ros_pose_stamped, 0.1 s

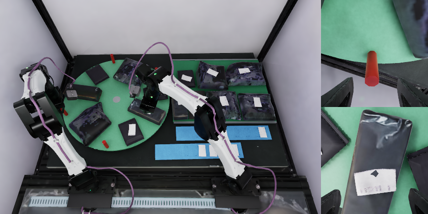R 347 77 108, 6 27 -96, 98 -22 1, 72. L 337 494 100, -4 2 -100, -90 -43 3, 48. Camera -166 -7 965, 51 2 -86, 2 -100 -2
right_pose: {position: {x: 0.3474, y: 0.0768, z: 0.1083}, orientation: {x: -0.773, y: -0.619, z: -0.109, w: 0.084}}
right_gripper: {position: 0.0725}
left_pose: {position: {x: 0.3369, y: 0.4942, z: 0.1002}, orientation: {x: 0.844, y: -0.536, z: -0.022, w: 0.003}}
left_gripper: {position: 0.0478}

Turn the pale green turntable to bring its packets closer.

right_pose: {position: {x: 0.3324, y: 0.0520, z: 0.1483}, orientation: {x: -0.765, y: -0.625, z: -0.128, w: 0.090}}
right_gripper: {position: 0.0680}
left_pose: {position: {x: 0.3395, y: 0.4981, z: 0.0814}, orientation: {x: 0.844, y: -0.537, z: -0.017, w: -0.002}}
left_gripper: {position: 0.0469}
